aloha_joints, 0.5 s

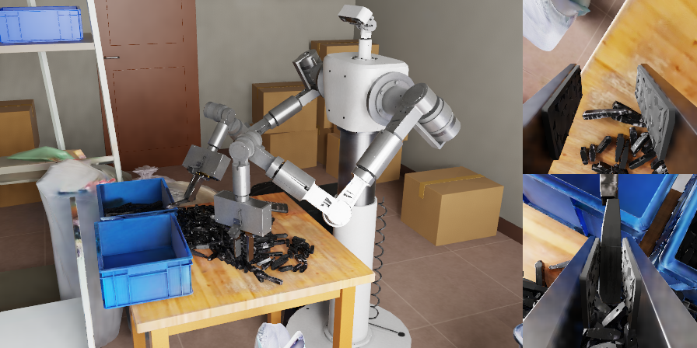R joints 151 -93 -122 -77 25 92 12, 620 -51 184, 54 28 -79, 45 -89 0, 13. L joints -133 -84 122 -89 -33 121 -75, 553 344 151, -3 -4 -100, 58 -81 1, 35. Camera 982 1682 906, -32 -88 -34, -94 34 0
[-2.314, -1.468, 2.134, -1.555, -0.574, 2.119, -1.311, 0.37, 2.630, -1.616, -2.123, -1.345, 0.439, 1.608, 0.206, 0.14]

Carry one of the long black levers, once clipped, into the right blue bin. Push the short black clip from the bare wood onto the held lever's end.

[-2.314, -1.464, 2.132, -1.556, -0.576, 2.119, -1.308, 0.36, 2.650, -1.529, -1.993, -1.226, 0.319, 1.581, 0.231, 0.00]
